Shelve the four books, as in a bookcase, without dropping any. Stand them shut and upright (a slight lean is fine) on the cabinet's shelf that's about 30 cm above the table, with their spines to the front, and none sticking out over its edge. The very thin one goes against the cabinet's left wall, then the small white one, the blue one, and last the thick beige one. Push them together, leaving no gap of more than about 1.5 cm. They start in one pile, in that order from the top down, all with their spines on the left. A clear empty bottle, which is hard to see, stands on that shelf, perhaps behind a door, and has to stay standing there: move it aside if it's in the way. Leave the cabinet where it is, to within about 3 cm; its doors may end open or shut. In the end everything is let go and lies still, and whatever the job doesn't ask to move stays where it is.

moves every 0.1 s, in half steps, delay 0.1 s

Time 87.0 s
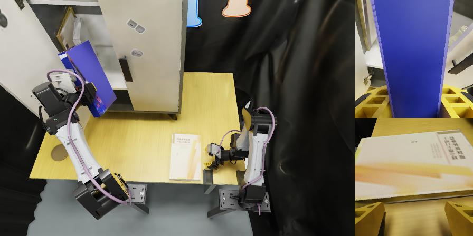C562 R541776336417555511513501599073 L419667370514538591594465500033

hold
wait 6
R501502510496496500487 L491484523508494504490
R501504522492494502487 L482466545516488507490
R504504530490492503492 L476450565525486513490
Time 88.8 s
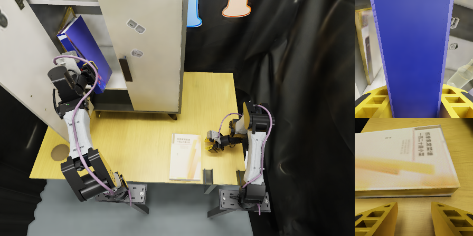C562 R543779355416554500504507600037 L415661394501518598596472504033

R499494524487492511494 L473430560543476516490
R500492534491494511489 L477432559545474516490
R500490538491494511490 L479430557547472513490
R498492536493496510494 L479426549547474513490
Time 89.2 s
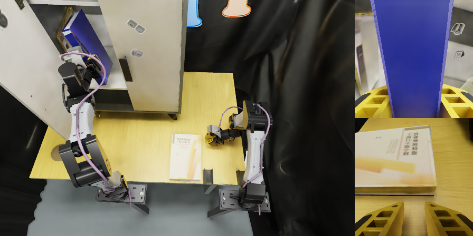C562 R544781363415553496500508600022 L416663404495510599597475507033

R497496546499496510490 L481432551547474513490
R493498548498498508490 L481432551549474513490
R493502550500498508495 L480424545549474511490
R478502537500498508500 L479436549549476511490
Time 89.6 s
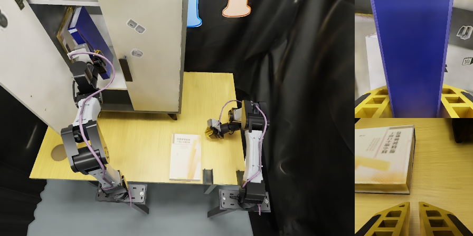C562 R545782374415552496499505600010 L417667414490501600597477510033

R467502522496498508500 L479446549547478509490
R464500508494498508500 L476442537545480510490
R456502502494496508500 L474460533534482508490
R454500501494496508500 L472472530528484506490
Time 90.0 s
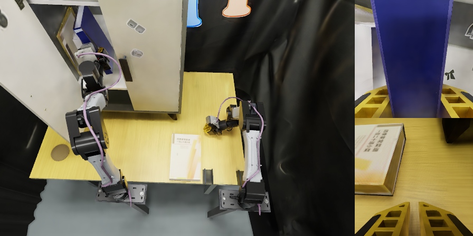C562 R543784378415552496498504600010 L416673424487494599597478512033

R454502505496498508500 L472476534526486507490
R464498504498498508500 L475466523524486507490
R462500502498496506495 L473466518522488507490
R460502500498494506495 L473460516522488507490
